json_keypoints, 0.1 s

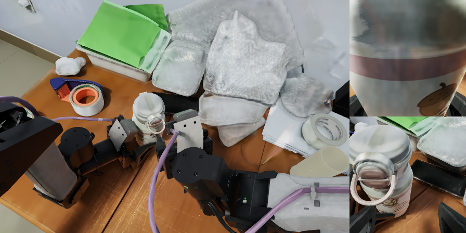R 273 -81 131, 90 18 -39, 20 -98 2, 62. L 333 -26 35, 37 -92 -13, -93 -38 1, 75. Camera 55 3 564, 51 -19 -84, -20 -97 10
{"right": {"points": [164.7, -102.3, 177.7, 265.0, -41.1, 130.1, 281.3, -121.5, 131.6]}, "left": {"points": [288.7, 84.6, 50.5, 289.3, -43.5, 35.2, 377.1, -7.9, 34.3]}}

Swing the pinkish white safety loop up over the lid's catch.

{"right": {"points": [166.2, -100.6, 199.2, 266.8, -40.0, 151.3, 282.6, -120.7, 153.0]}, "left": {"points": [289.6, 85.5, 50.4, 309.2, -34.9, 35.0, 358.9, -14.8, 34.5]}}
